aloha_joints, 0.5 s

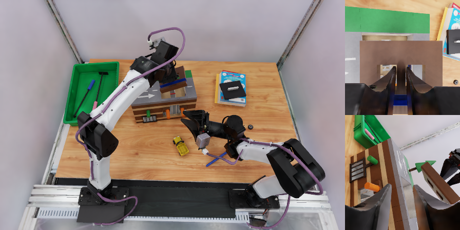R joints 32 83 24 64 -49 -62, 265 -18 210, 17 98 6, 39 -12 91, 33. L joints -35 111 119 -53 -18 -43, 427 38 269, 72 -14 -68, 12 -94 33, 12. Camera -164 19 960, 51 1 -86, 2 -100 0
[-0.618, 1.939, 2.076, -0.930, -0.313, -0.754, 0.13, 0.558, 1.441, 0.422, 1.118, -0.848, -1.075, 0.37]

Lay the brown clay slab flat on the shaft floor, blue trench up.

[-0.702, 2.107, 2.128, -0.928, -0.624, -0.636, 0.00, 0.558, 1.441, 0.422, 1.118, -0.848, -1.075, 0.36]
